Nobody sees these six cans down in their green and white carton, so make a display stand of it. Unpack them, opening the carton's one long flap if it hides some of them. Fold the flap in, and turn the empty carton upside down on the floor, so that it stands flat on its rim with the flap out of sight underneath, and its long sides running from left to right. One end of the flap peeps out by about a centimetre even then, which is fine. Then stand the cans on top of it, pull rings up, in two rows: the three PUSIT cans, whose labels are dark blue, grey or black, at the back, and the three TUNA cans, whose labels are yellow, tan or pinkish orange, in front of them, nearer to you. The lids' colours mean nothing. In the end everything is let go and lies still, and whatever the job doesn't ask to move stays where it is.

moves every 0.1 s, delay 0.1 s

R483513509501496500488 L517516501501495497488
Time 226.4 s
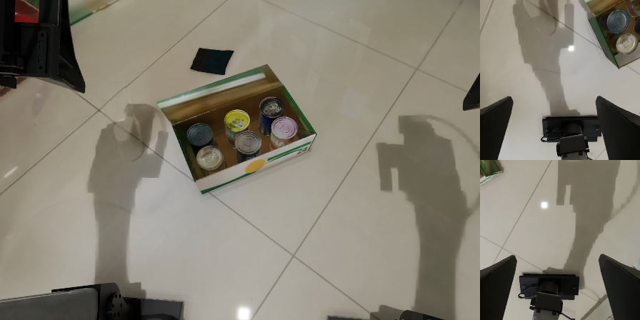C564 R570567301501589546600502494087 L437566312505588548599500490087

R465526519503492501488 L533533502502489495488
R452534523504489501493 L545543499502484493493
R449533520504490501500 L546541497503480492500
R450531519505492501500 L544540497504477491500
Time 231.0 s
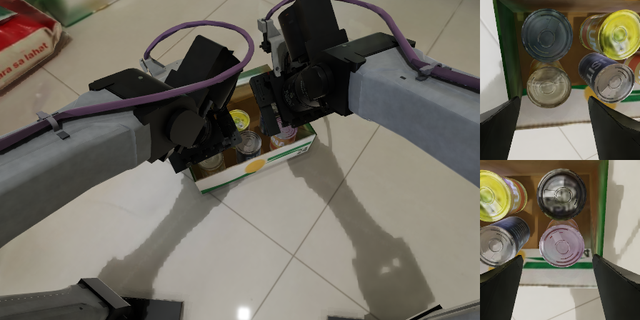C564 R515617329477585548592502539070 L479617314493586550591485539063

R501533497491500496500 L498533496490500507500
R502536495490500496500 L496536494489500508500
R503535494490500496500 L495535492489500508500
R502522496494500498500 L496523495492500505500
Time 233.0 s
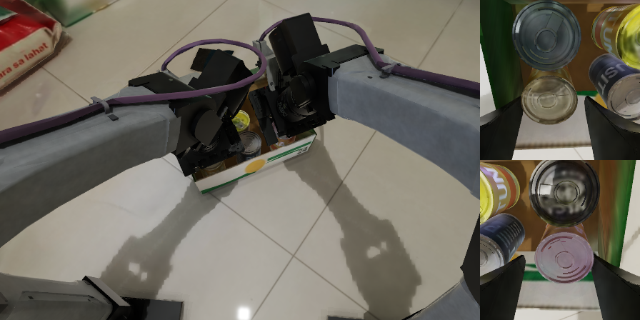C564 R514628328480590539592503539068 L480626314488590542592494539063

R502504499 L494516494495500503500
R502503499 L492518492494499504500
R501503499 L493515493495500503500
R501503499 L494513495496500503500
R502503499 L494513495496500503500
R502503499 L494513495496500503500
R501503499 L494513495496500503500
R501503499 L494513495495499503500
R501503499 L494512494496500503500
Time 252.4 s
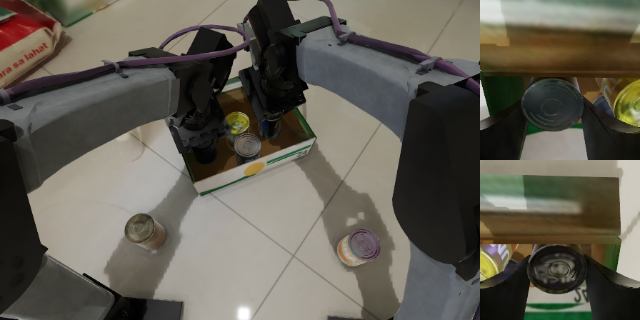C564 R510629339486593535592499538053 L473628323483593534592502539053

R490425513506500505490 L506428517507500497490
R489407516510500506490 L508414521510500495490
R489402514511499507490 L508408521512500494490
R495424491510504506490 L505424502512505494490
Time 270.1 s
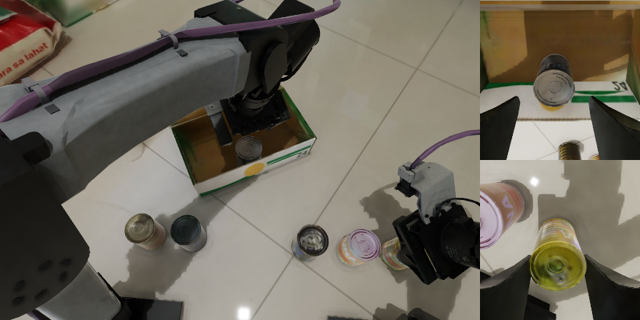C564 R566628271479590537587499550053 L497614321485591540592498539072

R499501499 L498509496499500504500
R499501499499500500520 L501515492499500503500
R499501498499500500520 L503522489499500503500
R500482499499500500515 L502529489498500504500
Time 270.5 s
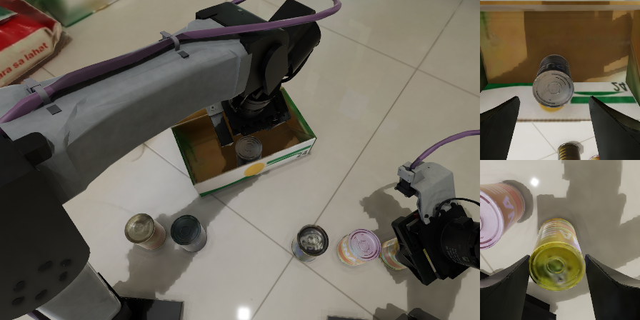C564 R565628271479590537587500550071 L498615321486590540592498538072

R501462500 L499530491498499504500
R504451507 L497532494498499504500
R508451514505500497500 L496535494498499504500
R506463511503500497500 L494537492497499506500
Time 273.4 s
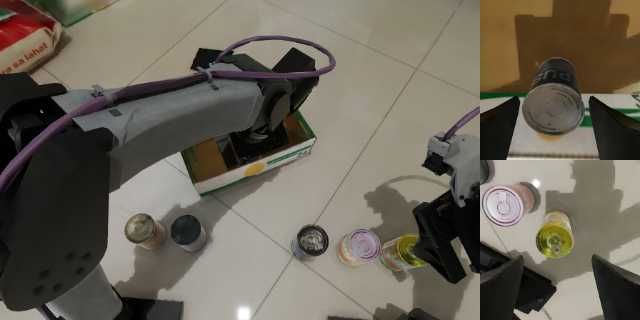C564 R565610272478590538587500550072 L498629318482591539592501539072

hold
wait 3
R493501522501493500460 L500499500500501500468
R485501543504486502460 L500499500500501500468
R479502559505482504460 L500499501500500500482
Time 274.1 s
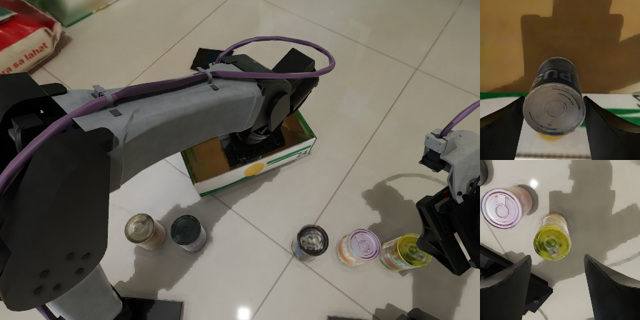C564 R564610279477589539582497557033 L498629318482591539592501539052

R474503560504482506468 L500499500500500500489
R471502561505481507475 L503485504500500500489
R470499562507480508495 L506472508500500500489
R470499562507479508500 L509449511
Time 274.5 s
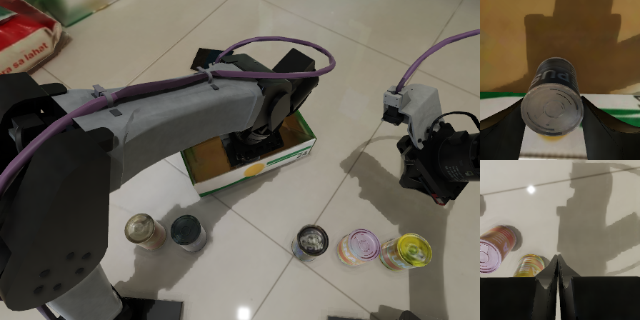C564 R558612300466587536569498572000 L496628317479591535592506539052

R469500563507477508500 L511432513504500496490
R468500563508476507500 L510422512505500495490
R468500564509475507500 L508420510505500495490
R469500560509475508500 L496434503506505494490
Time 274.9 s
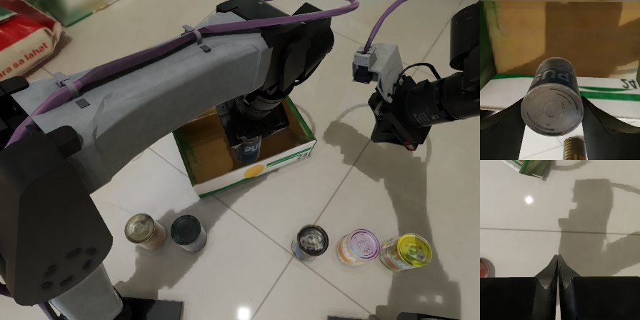C564 R551612321454583531552497586000 L498607318479591535592507539052

R470502557509474508500 L485451497505509494490
R469513545507477507500 L463472482502517497490
R468522538507481506500 L447480473502522497490
R470533522504487505500 L438487469502526497490
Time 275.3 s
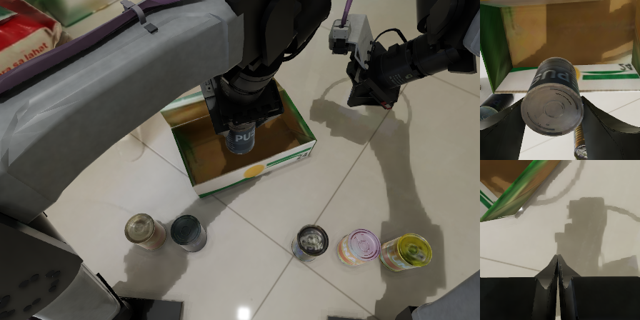C564 R544616338444579526532492594000 L489600314485591539596503529052

R473539512502492504500 L439490468502529498490
R479540497498496504500 L441494467501531499490
R482546484493497504500 L443497468500532499490
R487533483492498504500 L445498468501533498490
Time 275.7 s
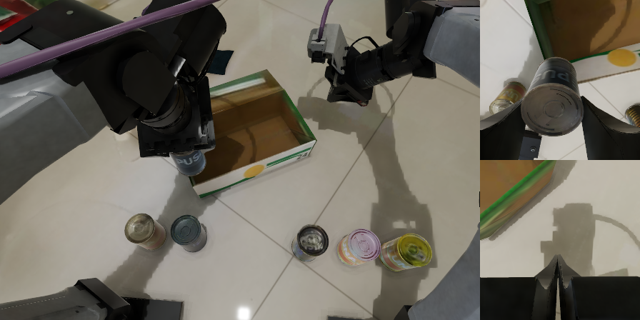C564 R539624344442576528526486595000 L467600303495591540600502507052

R490517489495499503500 L447499469501535498490
R491508492497499503500 L450499469502536497490
R491508492497499503500 L452500469502538497490
R491507492497499503500 L456502469503539497490
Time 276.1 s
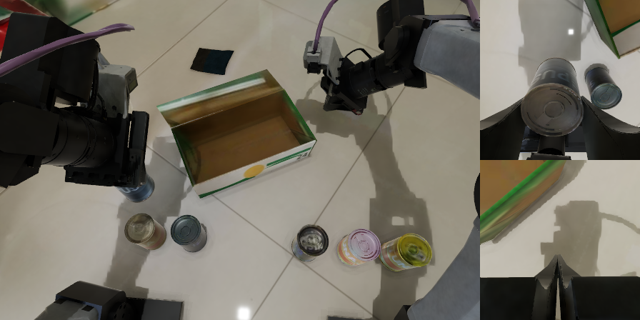C564 R538627343442577526526488596000 L445602291505593537599501485052

R491507492497499503500 L460502474505541496490
R491507492497499503500 L469512482507539496490
R492508492497499503500 L476521489509535497490
R492508492497499503500 L490538497510528497490
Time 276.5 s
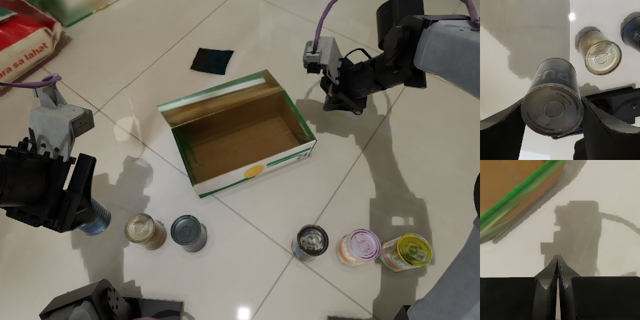C564 R538627343441577526526488596000 L430608281516594531592497462052

R493507492497499503500 L498548503509520497490
R494507492497500503500 L504544506508514497490
R494508493497500503500 L506534505507508497490
R494507492497500502500 L506522506507505496490
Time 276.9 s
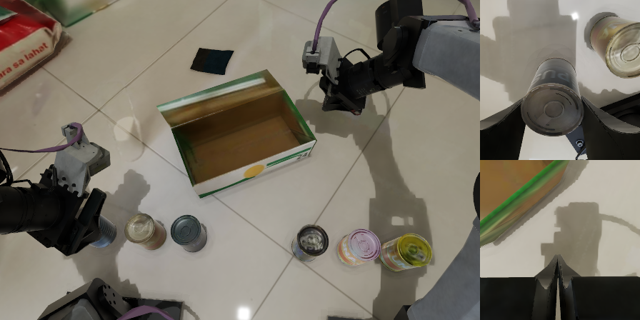C564 R537627343441576526526488596000 L428625280521593531585499448052

R494507493497499502500 L506514506506503496490
R494507493497499502500 L506511505504502495490
R495507493497499502500 L507511503503502495490
R495507493497499502500 L506504505504502496490
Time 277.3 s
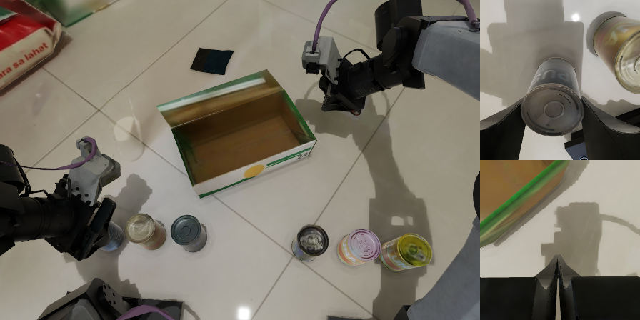C564 R537627343441576526526488596000 L428630280521592532585499447053

R495507493497499502500 L505501505504501497490
R495507493497499502500 L505501503503501497490
R495507493497499502500 L505501502503501497490
R496507493497499502500 L505501502503501497490
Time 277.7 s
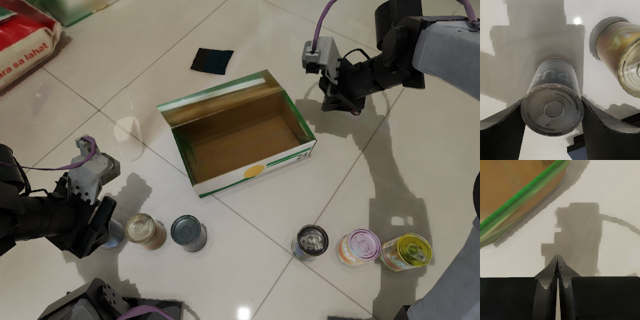C564 R537627342440576525526489596000 L428630281522592533585499447052

R497506494 L505501502503501497490
R498505496 L505501502503501497490
R499504497 L505501502502501496490
R499504497 L505501502502501496490
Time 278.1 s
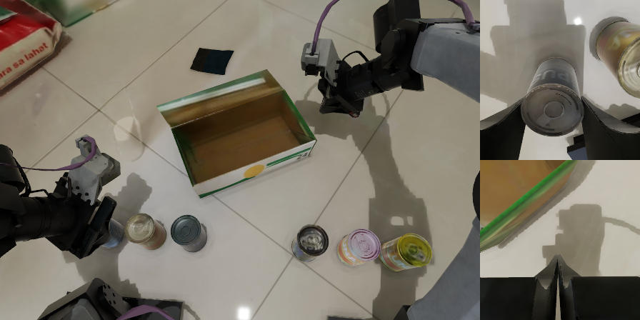C564 R536628342439576524526490596000 L429630281522592534585500447052

R499504497 L505501502502501496490
R499504497 L505500502503501497490
R499504497 L505500502503501497490
R499504497 L505501502502501497490
R500504497 L505501502502501497490
R500504498 L505501502502501497490
R500503499 L505501502502501497490
R500503499 L505501502502501497490
R500503499 L505501501502501497490
R500503499 L504501500501501497490
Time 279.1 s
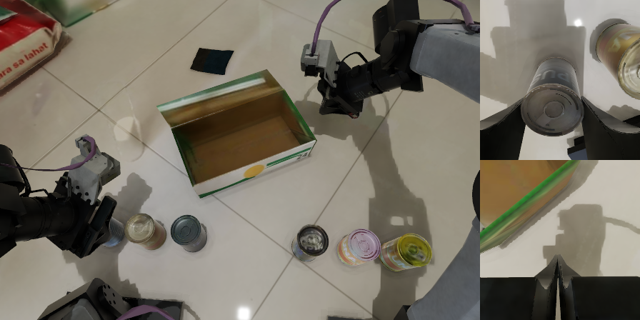C564 R536628341439576524525490596000 L429630281522591535585500447052

R500503499 L504501500
R500502499 L504500500
L504500500
L503500500
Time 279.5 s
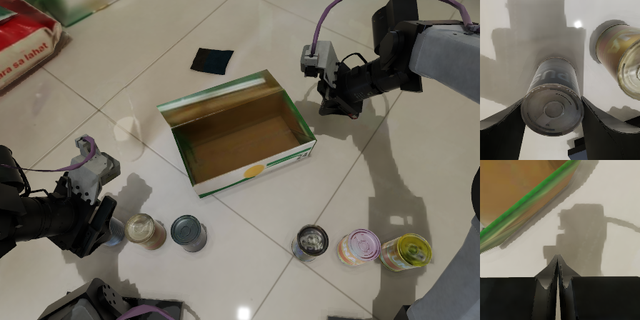C564 R536628341439576523525491596000 L429630282522591535584500446052

L503500500
L504500500
L503500500
L503500500
L503500500
R499493497498508499540 L503500500501501498521
R498485495496516497540 L503500500501501498521
R499476496496522496533 L502475502501500499516
R502462500498526494507 L499448505
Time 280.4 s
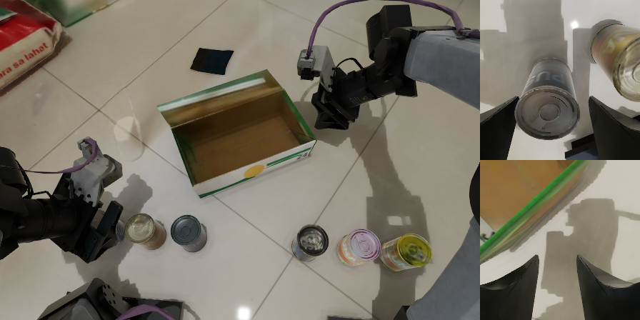C564 R534630338442578522534499594042 L431631279526591532584495446072

R504458502499528493500 L496438520507503499500
R505462500498530493500 L496443533512506499500
R504468499497530493500 L503464538514511493500
R504470497497531493500 L509479540515515489500
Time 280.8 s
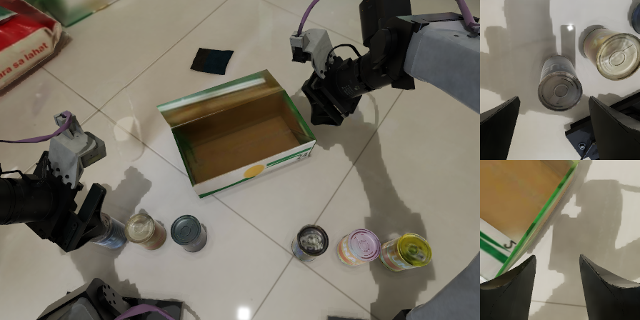C564 R532621336453582531555501583045 L430616285531589534582494443072

R502472496497531493500 L513486543516518487500
R500472497498531492500 L514485548519520487500
R498475497499531492500 L513483551520520486500
R496476498500532493500 L515483551521521486500
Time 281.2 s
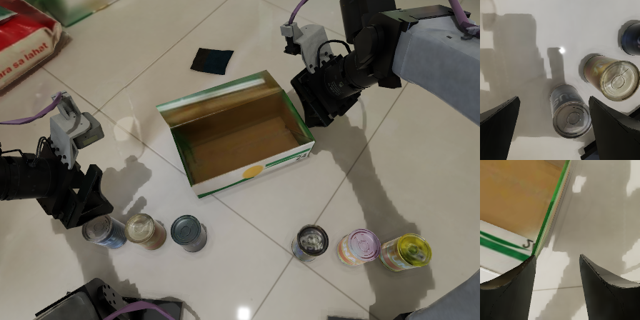C564 R530619332468589532575503566045 L434617296551578536570487430072

R494480500501531493500 L515484551521521486500
R494482501501531494500 L516483550522521486500
R497497505504524496500 L514485548523520486500
R499511509507516498500 L513486545523520485500
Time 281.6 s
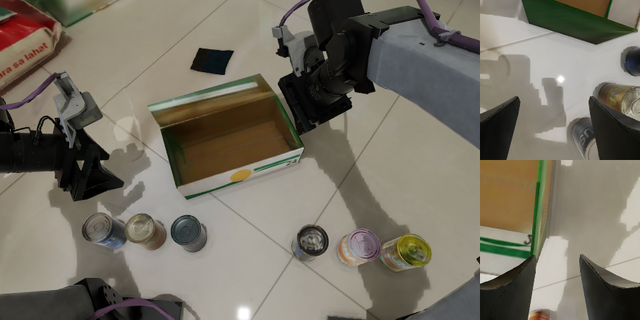C564 R525620328482593533589501545045 L438617309570563534553487416072

R504522506505510497500 L513495550520516489500
R507528496499506496500 L513502557518513492500
R506512503502504497500 L513510555513508496500
R505499508504504498500 L511515550509504497500
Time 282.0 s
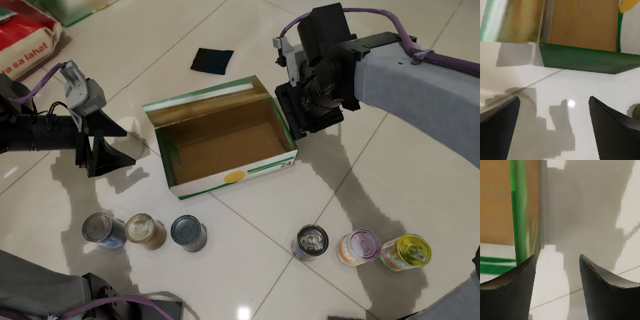C564 R525628328484592535592501540045 L441622324580551532539495408072

R504492509505503498500 L508513538504501498500
R504491510505503498500 L506509531
R504491510505502498500 L504499520
R504491510505502498500 L503492513
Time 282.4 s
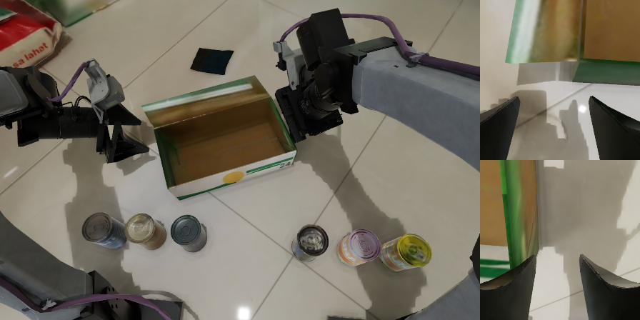C564 R525628328484592535592501539045 L443630332581550531538496408072

R503491510505502498500 L502489510
R504491510505502498500 L502489510
R504491510505502498500 L502489510503500499500
R504491510505502498500 L502489510503500499500
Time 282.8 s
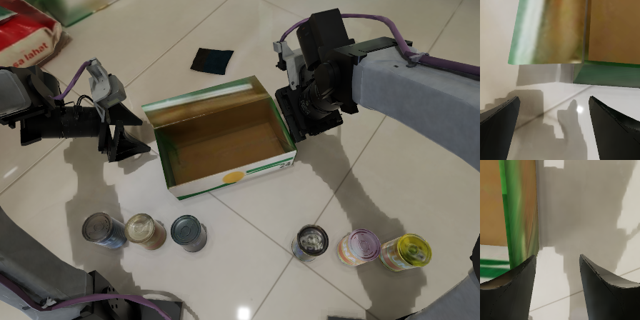C564 R525628328484592535592501539045 L443630331581549531539495408072

R504491510505502498500 L502489510503500499500
R504491510505502498500 L502489510503500500500
R503491510505502498500 L501489510503501500500
R502491508505502499500 L502489509503501500500
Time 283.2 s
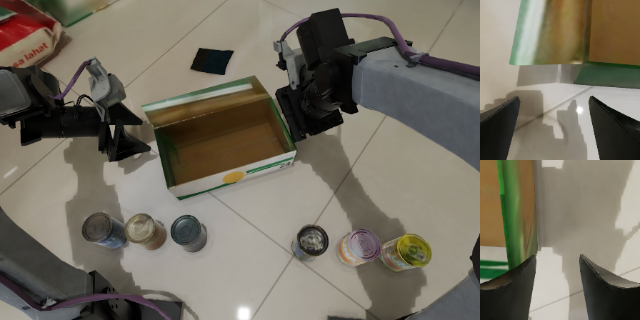C564 R526628328485592536592500539045 L443629332581549532539495408072

R501492507504501499500 L501489510504501500500
R501492505503501500500 L501489511504501500500
R500492504 L501489510504501500500
R500492504 L501489511504501500500
